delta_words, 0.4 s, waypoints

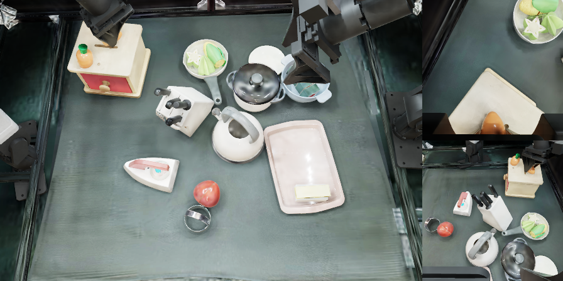R 130 487 336, -73 68 5, 5 -3 100, 74. L -253 641 513, 28 95 15, 49 -1 -87, 32. Camera 770, -1 93 36, 100 1 0

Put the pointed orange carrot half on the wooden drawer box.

R right 0 L right 1 down 1 away 1 tipaway 0 close 14
